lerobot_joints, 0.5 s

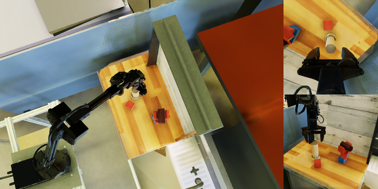R joints 26 30 -3 2 60 -12, 348 174 114, 0 1 -100, -60 80 1, 55. Camera 308 -54 1069, 6 20 -98, 95 -31 -1
{"j1.pos": 26.4, "j2.pos": 30.1, "j3.pos": -2.7, "j4.pos": 1.8, "j5.pos": 60.5, "j6.pos": -11.8, "grip.pos": 98}

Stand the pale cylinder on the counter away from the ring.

{"j1.pos": 26.2, "j2.pos": 34.6, "j3.pos": -0.5, "j4.pos": 2.2, "j5.pos": 54.3, "j6.pos": -12.3, "grip.pos": 100}
